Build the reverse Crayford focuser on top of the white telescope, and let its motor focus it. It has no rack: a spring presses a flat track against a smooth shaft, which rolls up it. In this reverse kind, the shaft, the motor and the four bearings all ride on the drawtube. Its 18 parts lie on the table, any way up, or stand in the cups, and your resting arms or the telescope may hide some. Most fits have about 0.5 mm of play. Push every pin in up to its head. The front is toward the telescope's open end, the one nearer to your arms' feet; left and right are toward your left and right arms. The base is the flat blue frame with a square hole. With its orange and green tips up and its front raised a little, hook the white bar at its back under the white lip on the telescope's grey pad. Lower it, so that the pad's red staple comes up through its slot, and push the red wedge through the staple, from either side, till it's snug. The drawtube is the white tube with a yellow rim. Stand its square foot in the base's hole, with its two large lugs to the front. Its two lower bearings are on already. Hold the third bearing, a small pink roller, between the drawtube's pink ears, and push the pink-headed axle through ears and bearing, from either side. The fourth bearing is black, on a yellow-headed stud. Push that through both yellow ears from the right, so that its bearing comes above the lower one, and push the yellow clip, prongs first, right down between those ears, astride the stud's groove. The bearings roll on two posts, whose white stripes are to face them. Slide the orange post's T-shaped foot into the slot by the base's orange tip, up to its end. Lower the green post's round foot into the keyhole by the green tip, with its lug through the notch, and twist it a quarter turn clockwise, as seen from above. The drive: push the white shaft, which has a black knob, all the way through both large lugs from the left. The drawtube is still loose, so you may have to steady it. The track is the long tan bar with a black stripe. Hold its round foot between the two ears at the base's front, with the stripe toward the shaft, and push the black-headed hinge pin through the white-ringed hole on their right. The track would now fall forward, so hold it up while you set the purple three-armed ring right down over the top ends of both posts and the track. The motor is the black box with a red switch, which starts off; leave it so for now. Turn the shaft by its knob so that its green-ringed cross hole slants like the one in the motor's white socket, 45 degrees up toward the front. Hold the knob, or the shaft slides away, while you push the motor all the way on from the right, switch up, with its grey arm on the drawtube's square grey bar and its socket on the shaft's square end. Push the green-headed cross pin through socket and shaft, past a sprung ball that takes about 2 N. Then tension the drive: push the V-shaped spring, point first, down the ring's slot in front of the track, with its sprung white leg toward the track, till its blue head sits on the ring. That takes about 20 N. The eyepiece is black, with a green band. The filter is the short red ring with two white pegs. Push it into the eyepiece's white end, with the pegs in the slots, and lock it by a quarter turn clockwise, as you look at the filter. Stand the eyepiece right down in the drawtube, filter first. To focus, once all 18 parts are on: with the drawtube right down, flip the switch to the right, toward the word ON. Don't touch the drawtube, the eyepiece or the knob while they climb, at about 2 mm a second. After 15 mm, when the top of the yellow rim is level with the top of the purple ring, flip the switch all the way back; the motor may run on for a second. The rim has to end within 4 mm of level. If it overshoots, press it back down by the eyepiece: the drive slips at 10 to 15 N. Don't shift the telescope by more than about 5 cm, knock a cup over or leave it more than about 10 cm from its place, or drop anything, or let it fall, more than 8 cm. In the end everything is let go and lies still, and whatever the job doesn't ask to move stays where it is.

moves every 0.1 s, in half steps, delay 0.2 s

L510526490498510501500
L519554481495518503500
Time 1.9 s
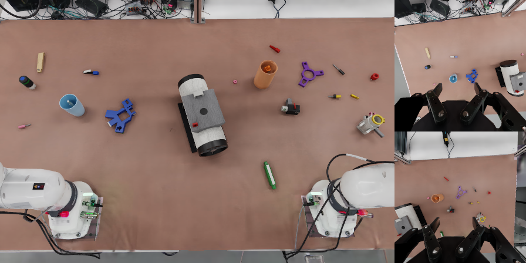C569 R637635413502600501600498497085e636591295 L377641414500600498600500492085e372592299

L529576473493526504500
L535586468494530506500
L536584461497530506500
L531580456498530508500
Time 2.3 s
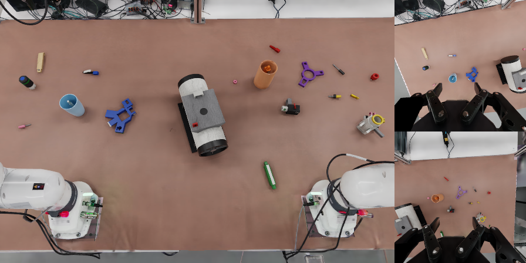C569 R637635413502600501600498497085e636591295 L380648413500600494599499485085e373592299

L526576452498528508490
L525574450499528507490
L524572451499528507490
L522574452500526509491
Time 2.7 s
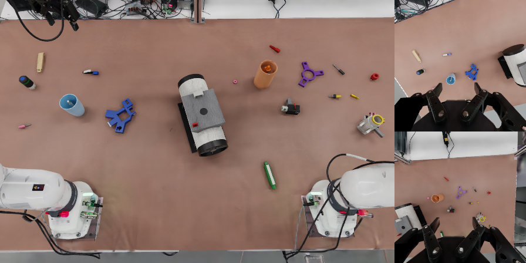C569 R637635413502600501600498497085e636591295 L387662409498600490596499472080e374591298

L523574454500526509492
L523574454500526509492
L524574455499526507491
L522574456501526506491
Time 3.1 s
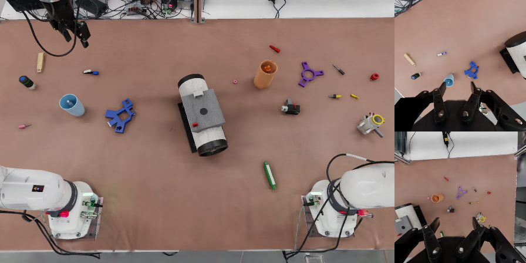C569 R637635413502600501600498497085e636591295 L392675403495599488592500461066e375591296

L521574459501524506491
L521574459501524506492
L521574459499524507492
L520576462499526507493
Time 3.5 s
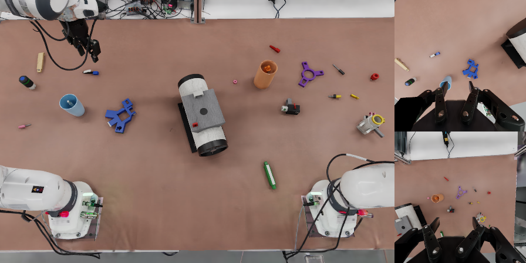C569 R637635413502600501600498497085e636591295 L397689398493599486588500452057e376591295

L521578466499526507491
L521582471499526507492
L522586473499524507492
L521588475498524505494
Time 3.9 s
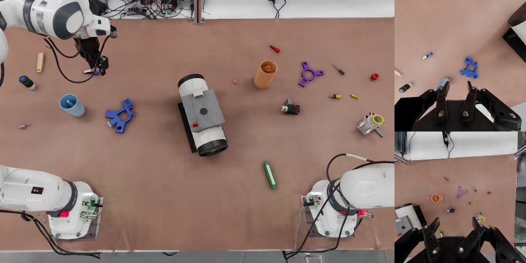C569 R637635413502600501600498497085e636591295 L401701392490598485582500443046e377591296

L522590477498524505494
L520590478498524505494
L518590479497526506500
L519592481496526505500
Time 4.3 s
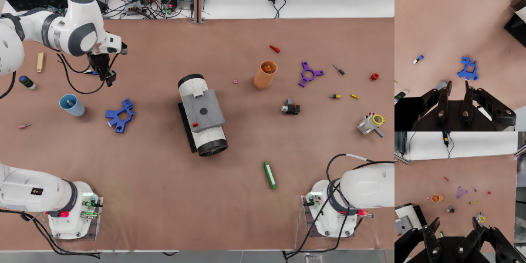C569 R637635413502600501600498497085e636591295 L405714387486598485576501436036e379592299

L517586482497524504500
L512564489497520504500
L509554491499518503500
L506544494500516504500
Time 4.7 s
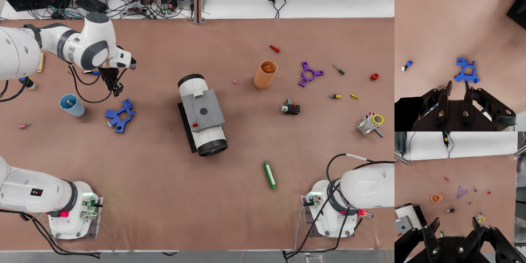C569 R637635413502600501600498497085e636591295 L409729383483597484569500428036e381594305

L505540497502516504500
L504536495501514502500
L505532497501512502500
L504526498501512502500
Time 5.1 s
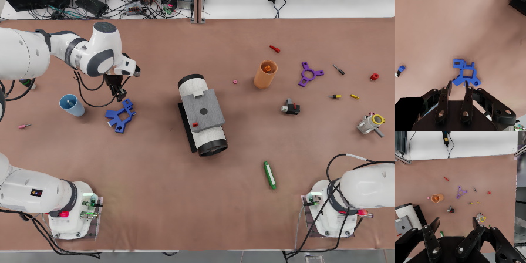C569 R637635413502600501600498497085e636591295 L410734382482597483566500425036e382596308

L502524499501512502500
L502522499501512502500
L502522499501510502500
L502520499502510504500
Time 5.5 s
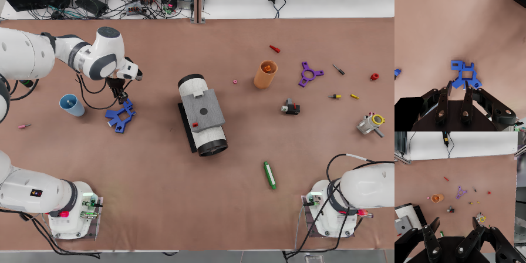C569 R637635413502600501600498497085e636591295 L410739381481597483563499422036e383597311

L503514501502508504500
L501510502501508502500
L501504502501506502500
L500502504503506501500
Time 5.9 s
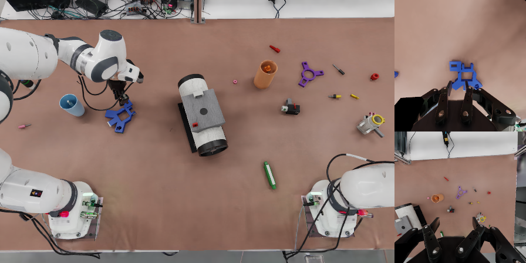C569 R637635413502600501600498497085e636591295 L411741380480597483562499421036e383598312

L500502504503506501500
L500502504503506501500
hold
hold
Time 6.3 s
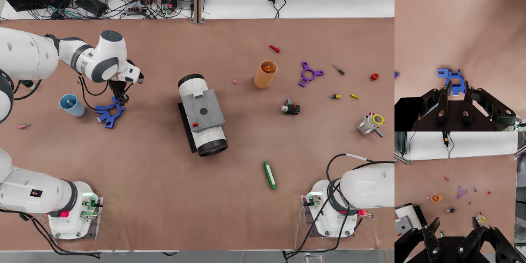C569 R637635413502600501600498497085e636591295 L411741380480597484561499421036e383598312

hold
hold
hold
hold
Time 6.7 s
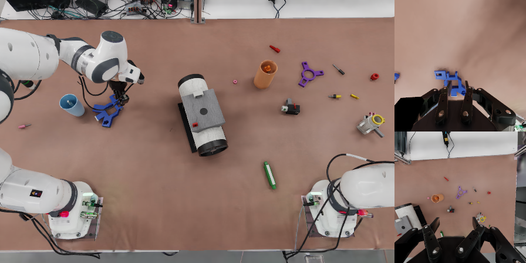C569 R637635413502600501600498497085e636591295 L411741381479597485560500420036e383598312

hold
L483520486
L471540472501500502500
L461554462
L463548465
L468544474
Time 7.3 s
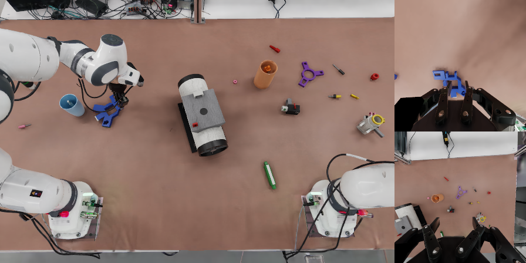C569 R637635413502600501600498497085e636591295 L409744379479597485558500419036e383598313

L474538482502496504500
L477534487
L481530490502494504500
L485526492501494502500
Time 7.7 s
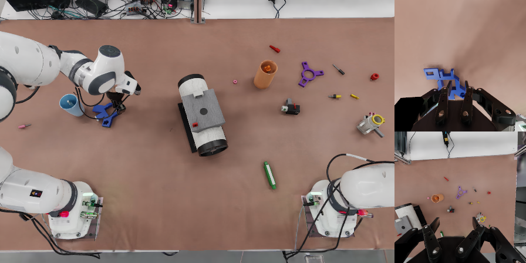C569 R637635413502600501600498497085e636591295 L405752374478596485557500418036e383599314

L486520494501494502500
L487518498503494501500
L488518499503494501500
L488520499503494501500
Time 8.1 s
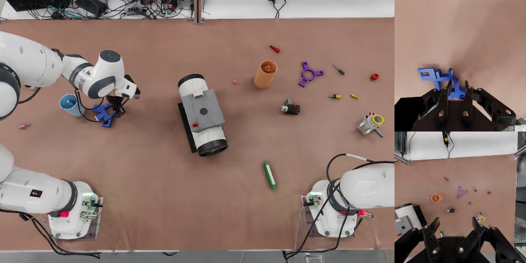C569 R637635413502600501600498497085e636591295 L403755372478596485556500417036e383600316

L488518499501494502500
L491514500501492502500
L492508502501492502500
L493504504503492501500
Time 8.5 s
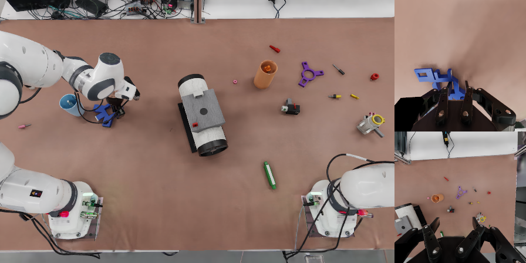C569 R637635413502600501600498497085e636591295 L403758372478596485556500417036e383601318

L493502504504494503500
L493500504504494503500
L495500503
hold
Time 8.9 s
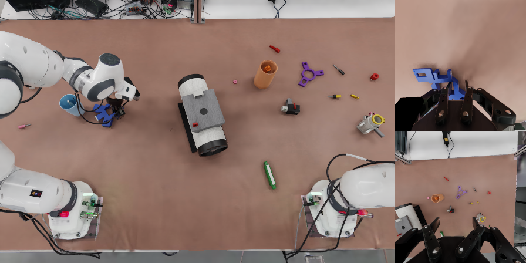C569 R637635413502600501600498497085e636591295 L402758372478596485557501418036e383601318

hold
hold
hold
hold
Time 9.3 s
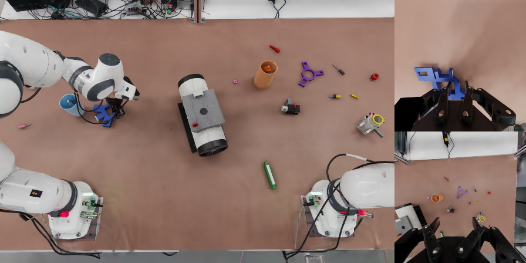C569 R637635413502600501600498497085e636591295 L402758372478596486559502419036e383601318

L496500500499498498500
L491500500
L488500502499496498500
L485500501501494497500
L489500501
L495498498
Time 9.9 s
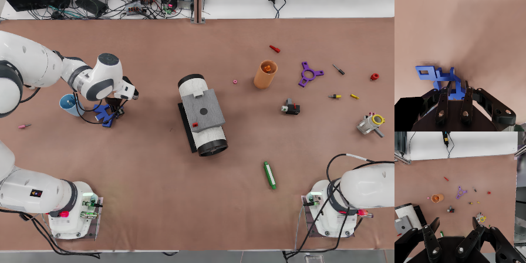C569 R637635413502600501600498497085e636591295 L401758373478596486560502420036e383601318

hold
L501496497
L503496496
L503496496
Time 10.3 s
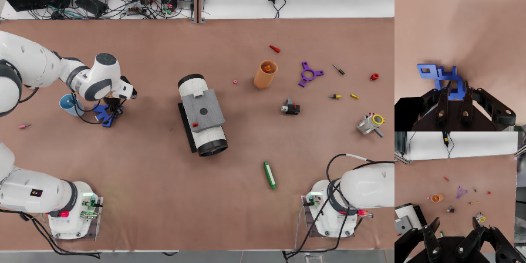C569 R637635413502600501600498497085e636591295 L399759373478597486561502421036e382601318

L503496496
L503496496
L502496499
L502496499
L504496498
L504496498
L504496498
L504496498
R470506491490500510500 L502496499499502498464
R442514481480500518500 L502496499500502500464
R436514482479500520500 L500496500500502500464
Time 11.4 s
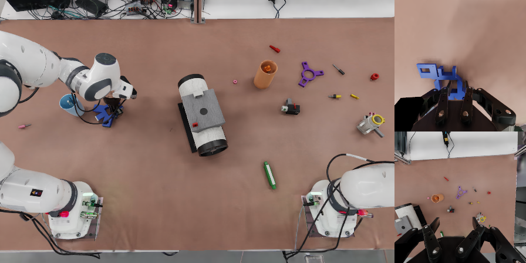C569 R637635412502600501600498497085e635591296 L400759373479597485562501421035e382601318

R423512487476500522500 L497496499500502500479
R414512487474500523500 L497496499498502501486
R411510486474500523500 L497496499500502500486
R408512488474500523500 L502476499501500502486
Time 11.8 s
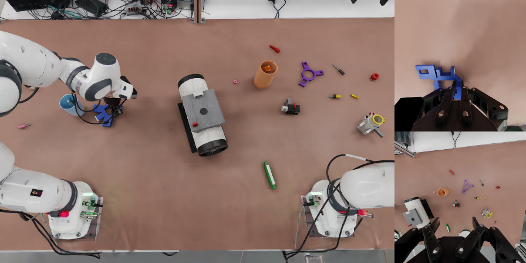C569 R627638408491599488600509498085e635592300 L400759373479597485561501421014e382601318

R405512488476502522500 L505456497503500505490
R401512485474502523500 L507438496504500507490
R428506489482502517500 L504446495504500507490
R430504488482502517489 L519438490509502513490
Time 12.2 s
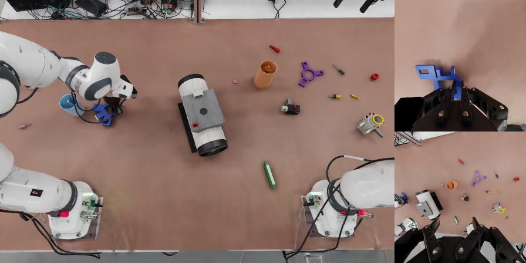C569 R613641405480595476598520496085e634594306 L400755373478597487560502420014e382600315

R424504486483502518489 L536434483515504519490
R412506479479502520490 L552428479519508526490
R429504486483500516500 L543442486518508525490
R428506484483500514493 L543440491521508523490
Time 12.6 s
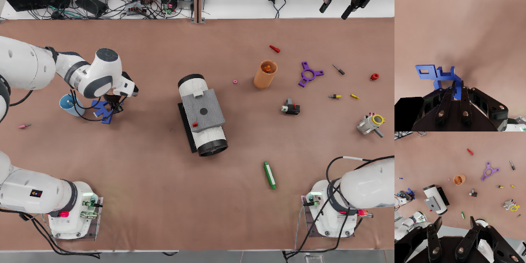C569 R602644403472590468596528494074e633596310 L405746372473596491558509419014e383596308

R421506483482500517493 L540438494526508523490
R412508479478502519493 L544434492529510525490
R429506486483502514500 L536444495525508521490
R428508484483500514493 L542442493527508517490
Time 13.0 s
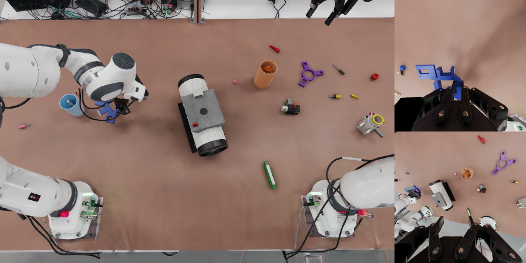C569 R593646400466586461594533492067e632597312 L412739369466594500554519418014e385593301

R423508480482500517493 L546440496532508517490
R413508477478502519493 L553434497536510517490
R431506481483502514500 L544446497530508513490
R429510477481502515493 L550442496532508513490
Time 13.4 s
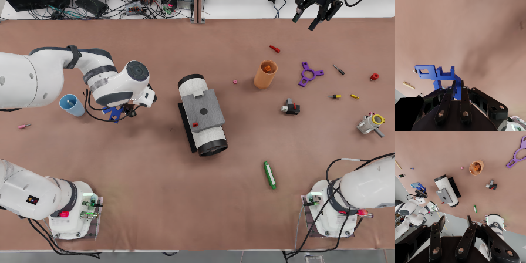C569 R582648398460580454591539490061e630599315 L420731366460591512548532418014e385592294

R422510474480500518493 L554440498535508511490
R411512470478502519493 L563434498539510509490
R432510475483502514500 L551446502532508508490
R428512475483502514493 L556444502532510505490
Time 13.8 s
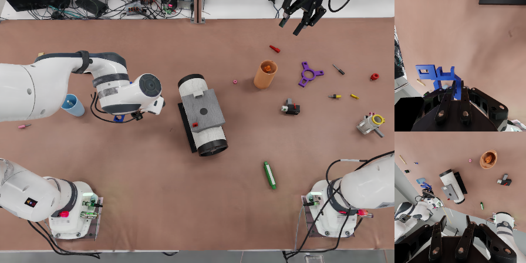C569 R571650395455572447588545486054e629600318 L428724363457587525543544421014e386590288

R421510476482502517493 L562440505536510503490
R411512473481504519494 L573434504539510502490
R430510479485504515500 L560446506533508503490
R427512478483504514493 L566444505534510500490
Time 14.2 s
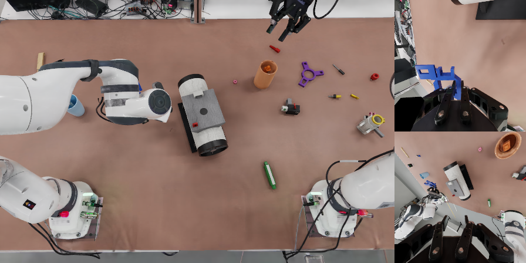C569 R559652391450562440584551482046e627602320 L436717360457581540537556426014e386590283

R423510475481504515493 L570442508537510496490
R411512473480504518493 L580436505540512494490
R430510479484502513500 L566446508531510495490
R429512477483502514500 L571444505533510494490
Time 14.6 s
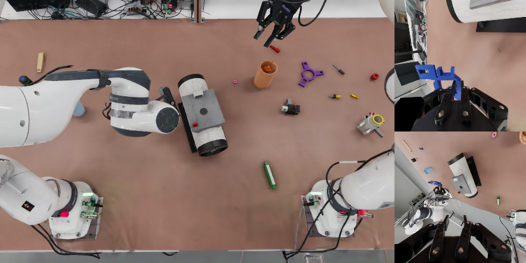C569 R550654388446555436581555479040e625603322 L443711359459576551534564432014e386590280

R422510474482504517500 L574442506534512491490
R411510470478504519500 L584438505539514488490
R433508477483504514500 L571448505531510490490
R431510473483504514500 L572448502532510487490
